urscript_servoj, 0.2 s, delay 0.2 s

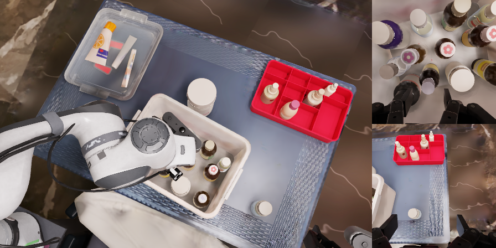R joints -5 -63 -7 -161 -1 126 -9, 351 -409 395, 48 1 -88, -2 -100 -2, 88. L joints -30 1 -13 -134 0 135 -22, 372 7 178, 0 -1 -100, -37 -93 1, 51. Camera 276 -107 1113, 24 10 -97, 40 -92 0
servoj([-0.0859, -1.0979, -0.1228, -2.8041, -0.0191, 2.1979, -0.1556]) # right
rq_move(0) # right
servoj([-0.5152, 0.0251, -0.2292, -2.3343, 0.0042, 2.3548, -0.3883]) # left
rq_move(108) # left

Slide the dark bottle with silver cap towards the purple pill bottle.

servoj([-0.5190, 0.1044, -0.2235, -2.3554, 0.0410, 2.4475, -0.4148]) # left
rq_move(107) # left
